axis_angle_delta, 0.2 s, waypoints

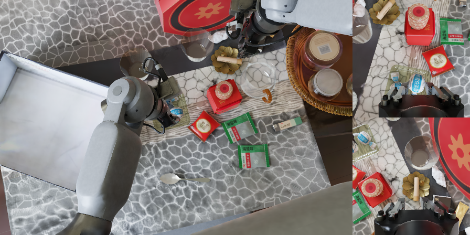R 509 -290 122, 7 15 -99, 89 -45 -1, 30. L 418 -82 48, 4 -35 -93, -99 -13 1, 33. Camera 124 11 1200, 24 -8 -97, -31 -95 0

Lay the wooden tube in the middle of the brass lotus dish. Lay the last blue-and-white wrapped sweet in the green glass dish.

right position: -3.1 -1.7 0.6; rotation: 0.01 -0.01 1.00 2.9; gripper: 4.1
left position: 0.2 0.7 -1.8; rotation: 0.96 0.03 -0.28 1.1; gripper: 1.9
